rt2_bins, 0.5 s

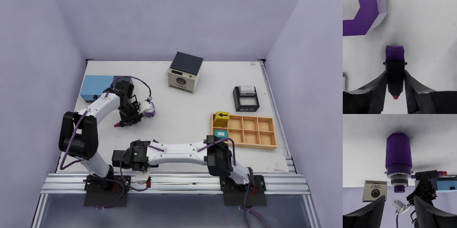R 144 122 136, 49 2 -87, 0 100 2, 58. L 294 222 50, 9 -23 -97, -95 -33 -1, 32. Camera -150 10 957, 47 1 -88, 0 -100 -1

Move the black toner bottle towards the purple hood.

0 128 128 128 128 128 128 82 129 129 117 128 128 130 255
